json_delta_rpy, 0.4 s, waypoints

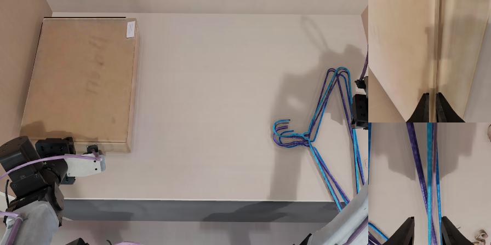R 338 -411 59, -2 1 -100, -10 -99 0, 24. L 271 280 88, 75 -1 -66, -66 -1 -75, 6. Camera 18 15 836, 38 0 -93, 1 -100 0

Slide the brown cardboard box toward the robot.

{"right": {"position": {"x": -4.2, "y": 16.1, "z": 58.7}, "rotation": {"roll": -0.6, "pitch": -5.2, "yaw": 1.7}}, "left": {"position": {"x": -55.3, "y": -7.0, "z": -5.9}, "rotation": {"roll": 0.9, "pitch": 1.1, "yaw": 0.7}, "grip": 0.00}}
